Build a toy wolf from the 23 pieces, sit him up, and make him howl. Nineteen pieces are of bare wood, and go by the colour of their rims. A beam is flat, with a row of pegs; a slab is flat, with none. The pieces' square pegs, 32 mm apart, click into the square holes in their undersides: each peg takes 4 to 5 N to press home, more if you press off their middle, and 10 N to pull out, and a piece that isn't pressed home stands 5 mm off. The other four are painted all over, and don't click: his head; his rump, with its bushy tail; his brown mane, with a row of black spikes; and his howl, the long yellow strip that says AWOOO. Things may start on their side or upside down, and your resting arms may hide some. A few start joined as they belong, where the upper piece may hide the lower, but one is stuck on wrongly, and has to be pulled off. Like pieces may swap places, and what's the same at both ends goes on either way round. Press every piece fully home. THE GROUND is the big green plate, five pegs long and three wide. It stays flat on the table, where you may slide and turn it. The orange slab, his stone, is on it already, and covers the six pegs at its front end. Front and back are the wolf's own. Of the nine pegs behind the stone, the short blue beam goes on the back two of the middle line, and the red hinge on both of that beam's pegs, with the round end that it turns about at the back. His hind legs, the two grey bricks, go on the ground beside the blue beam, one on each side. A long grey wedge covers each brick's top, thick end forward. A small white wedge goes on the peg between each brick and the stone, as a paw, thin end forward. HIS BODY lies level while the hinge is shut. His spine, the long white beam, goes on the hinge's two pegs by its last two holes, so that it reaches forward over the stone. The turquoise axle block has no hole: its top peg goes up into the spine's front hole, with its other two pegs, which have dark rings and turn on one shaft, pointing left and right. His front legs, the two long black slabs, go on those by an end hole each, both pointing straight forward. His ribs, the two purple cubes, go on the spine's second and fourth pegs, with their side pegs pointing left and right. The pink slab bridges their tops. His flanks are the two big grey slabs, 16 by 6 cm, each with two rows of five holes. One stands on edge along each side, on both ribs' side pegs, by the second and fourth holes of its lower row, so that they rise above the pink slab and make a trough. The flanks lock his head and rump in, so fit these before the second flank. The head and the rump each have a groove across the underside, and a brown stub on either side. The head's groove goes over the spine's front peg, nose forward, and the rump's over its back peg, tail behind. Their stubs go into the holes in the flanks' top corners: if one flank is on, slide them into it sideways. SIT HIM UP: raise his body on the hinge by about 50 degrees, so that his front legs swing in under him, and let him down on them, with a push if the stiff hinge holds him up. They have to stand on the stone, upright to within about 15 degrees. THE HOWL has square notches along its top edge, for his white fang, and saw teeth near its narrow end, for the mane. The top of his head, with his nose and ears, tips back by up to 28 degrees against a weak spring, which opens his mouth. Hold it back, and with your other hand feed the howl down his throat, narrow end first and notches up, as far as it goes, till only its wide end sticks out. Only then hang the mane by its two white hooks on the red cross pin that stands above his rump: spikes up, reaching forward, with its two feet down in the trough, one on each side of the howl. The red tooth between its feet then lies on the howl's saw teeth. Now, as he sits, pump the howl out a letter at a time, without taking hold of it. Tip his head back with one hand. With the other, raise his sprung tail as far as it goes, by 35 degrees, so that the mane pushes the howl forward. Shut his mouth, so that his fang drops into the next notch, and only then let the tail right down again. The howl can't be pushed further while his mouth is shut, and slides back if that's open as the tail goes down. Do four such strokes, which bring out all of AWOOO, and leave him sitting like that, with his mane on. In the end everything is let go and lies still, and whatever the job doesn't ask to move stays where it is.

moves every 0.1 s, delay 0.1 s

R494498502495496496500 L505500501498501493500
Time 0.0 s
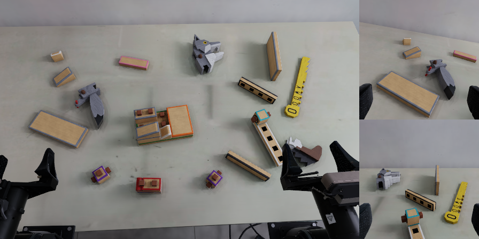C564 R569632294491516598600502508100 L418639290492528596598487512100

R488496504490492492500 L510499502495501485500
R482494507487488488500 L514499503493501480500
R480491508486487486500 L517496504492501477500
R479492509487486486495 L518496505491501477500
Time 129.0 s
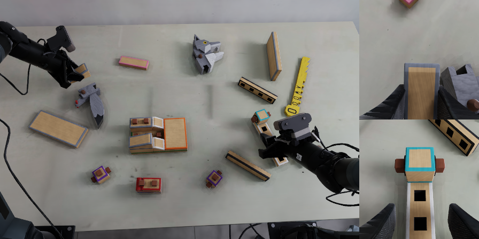C564 R566671317476571566594501534052 L426669364544587521546498411031

L536474486504507500490
L536475486504506500490
L535476486505506500490
L535476485505506500490
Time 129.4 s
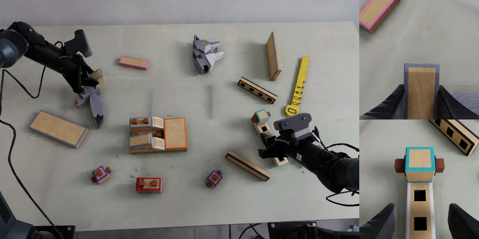C564 R566671317476571566594501534052 L439666357546588515537496407031

L534477485505506499490
L533478483505506499490
L533479481505506499490
L532479480505506499490
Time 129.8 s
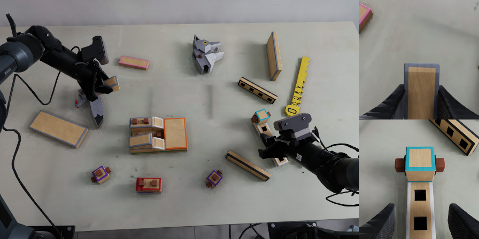C564 R565671317475571566594501534052 L453663348547588510528495404031

L531479478505507499490
L530480477505507499490
L530481476505507499490
L528483475505507499490
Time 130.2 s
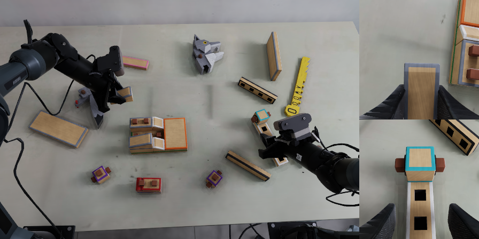C564 R565671317475571566594501534052 L462662340548588505520495402031

L526484475505507499490
L522485478505506498490
L517485484505504498490
L512490491505502498490
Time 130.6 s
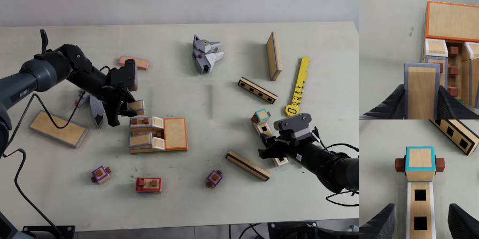C564 R565671317475571566594501534052 L470661329548588501511495401031

L508495496506501498490
L505497499506501498490
L504496500505500499490
L504494502505500499490
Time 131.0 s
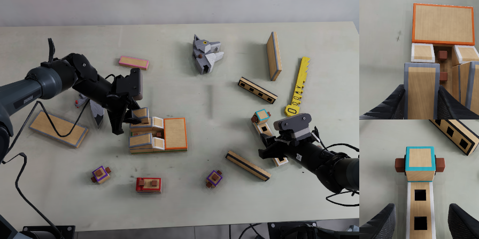C564 R565671317475571566594501534052 L473664326548588501508496400031

L504494502505500498490
L504495502505500498490
L503496502504500498490
L503495502504500499490
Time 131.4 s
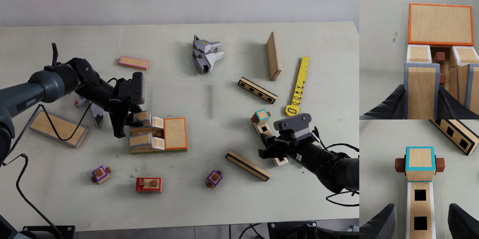C564 R565671317475571566594501534052 L474665325549587501507497400031

L501495502503500499490
L500495502
L500494501
L500494502
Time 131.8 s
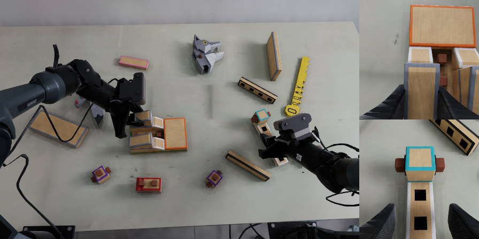C564 R565671317475571566594501534052 L475665325549587502507498400031

L500494502
L500494501
L500494501
L500493502
L500493502
L500493501
L500493502
L500493502
L500493501
L500493502
L500493502
L500493501
L500493501
L500493502
L500493502
L500493501
L500493501
L500493502
L500493502
L500493501
L500493501
L500496501
L499499501502499499490
L499499501
L500499501
L500498501
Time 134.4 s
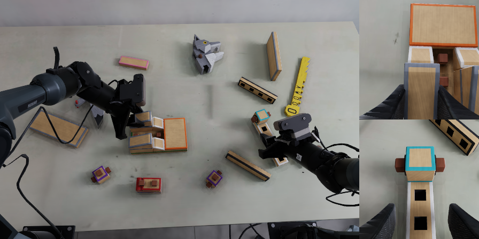C564 R565671317475571566594501534052 L475667325549587503508499400031

L500498501
L499498501
L500498501
L500498501
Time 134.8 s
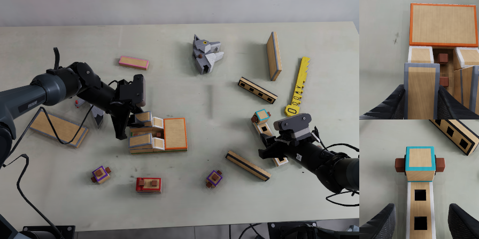C564 R565671317475571566594501534052 L475667325549587503508499400031

L500498501
L500498501
L500498501
L500498501
L500498501
L500498501
L499502500
L498505499501499501490
